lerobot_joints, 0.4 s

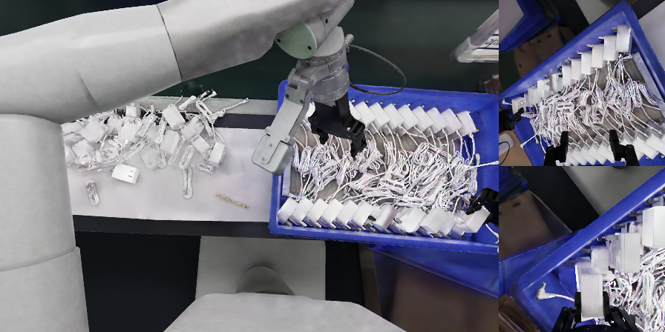R joints -19 106 -17 -102 -8 -42 48, 233 -439 89, -17 14 -98, 62 78 0, 25. L joints -103 10 100 -77 -11 -58 -59, 333 -107 237, -29 -34 -90, 49 75 -44, 53. Camera 159 37 767, 23 2 -97, 4 -100 -1
{"right_j1.pos": -18.5, "right_j2.pos": 106.4, "right_j3.pos": -17.2, "right_j4.pos": -101.6, "right_j5.pos": -7.9, "right_j6.pos": -42.3, "right_j7.pos": 48.4, "right_grip.pos": 36, "left_j1.pos": -102.7, "left_j2.pos": 10.3, "left_j3.pos": 100.4, "left_j4.pos": -77.4, "left_j5.pos": -10.9, "left_j6.pos": -58.0, "left_j7.pos": -59.1, "left_grip.pos": 76}

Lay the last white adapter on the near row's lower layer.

{"right_j1.pos": -25.4, "right_j2.pos": 100.0, "right_j3.pos": -9.5, "right_j4.pos": -100.9, "right_j5.pos": -10.4, "right_j6.pos": -41.5, "right_j7.pos": 52.3, "right_grip.pos": 0, "left_j1.pos": -102.7, "left_j2.pos": 10.3, "left_j3.pos": 100.5, "left_j4.pos": -77.4, "left_j5.pos": -10.9, "left_j6.pos": -58.1, "left_j7.pos": -59.1, "left_grip.pos": 77}
